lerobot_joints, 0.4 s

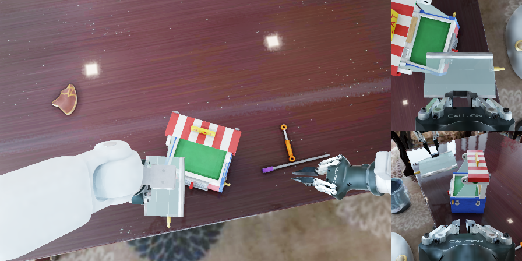R joints -8 2 -49 107 54 -3 -38, 399 -234 178, 33 69 -64, 90 -44 0, 12. L joints -60 -60 109 -108 -56 33 26, 445 97 163, 15 -12 -98, -96 20 -17, 26. Camera 183 38 1148, 35 -7 -93, -19 -98 0
{"right_j1.pos": -8.2, "right_j2.pos": 2.4, "right_j3.pos": -49.3, "right_j4.pos": 107.2, "right_j5.pos": 53.6, "right_j6.pos": -2.9, "right_j7.pos": -37.6, "right_grip.pos": 12, "left_j1.pos": -59.7, "left_j2.pos": -59.7, "left_j3.pos": 109.1, "left_j4.pos": -108.2, "left_j5.pos": -56.0, "left_j6.pos": 33.0, "left_j7.pos": 26.2, "left_grip.pos": 26}

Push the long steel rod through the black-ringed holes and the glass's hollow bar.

{"right_j1.pos": -8.2, "right_j2.pos": 2.4, "right_j3.pos": -49.3, "right_j4.pos": 107.2, "right_j5.pos": 53.6, "right_j6.pos": -2.9, "right_j7.pos": -37.6, "right_grip.pos": 12, "left_j1.pos": -56.7, "left_j2.pos": -56.8, "left_j3.pos": 104.7, "left_j4.pos": -112.0, "left_j5.pos": -75.8, "left_j6.pos": 41.6, "left_j7.pos": 8.3, "left_grip.pos": 0}
